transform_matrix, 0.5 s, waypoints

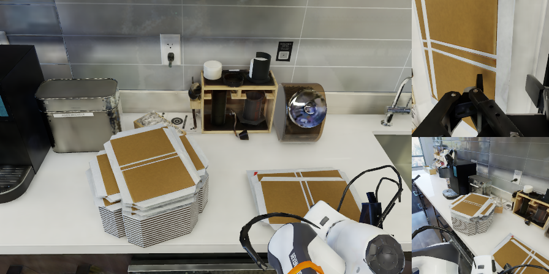R 463 -484 45, 71 4 -71, -71 -3 -71, 55. Camera -106 -212 777, 79 1 -62, 3 -100 2
matrix: 0.053 -0.706 0.706 0.463 -0.999 -0.031 0.044 -0.484 -0.010 -0.708 -0.706 0.045; gripper: 0.055

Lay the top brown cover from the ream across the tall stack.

matrix: 0.054 -0.706 0.707 0.465 -0.999 -0.039 0.036 -0.486 0.002 -0.708 -0.707 0.048
